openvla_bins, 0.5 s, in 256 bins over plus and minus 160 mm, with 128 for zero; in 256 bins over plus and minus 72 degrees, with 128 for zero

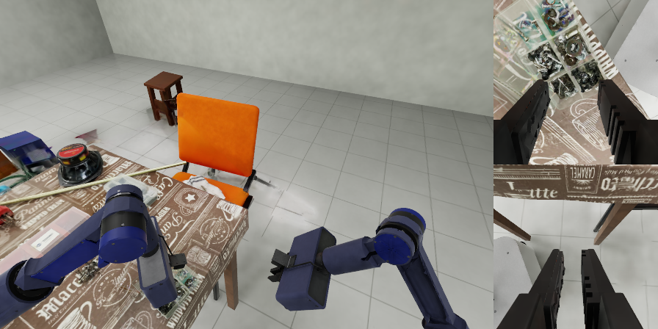R 65 255 543, -53 48 70, 40 -59 70, 10. L -184 270 537, 0 76 65, 43 58 -69, 28. Base. Camera 657, 1 -76 -65

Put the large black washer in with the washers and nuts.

128 128 128 128 128 128 29 125 125 126 128 128 128 88 128 128 128
